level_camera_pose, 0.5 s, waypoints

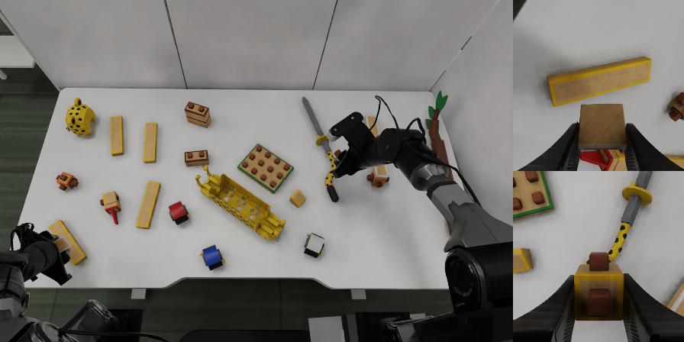R 222 710 373, -20 92 34, 80 -5 60, 31. L -432 758 171, -15 90 42, -60 -42 68, 31. Camera 856, 1 90 43, 100 -2 0
R556678343480592534580495560031 L392689293485590542440458568031

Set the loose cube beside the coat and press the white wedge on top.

R538676345475592531570495571000 L392689293485590542440458568000
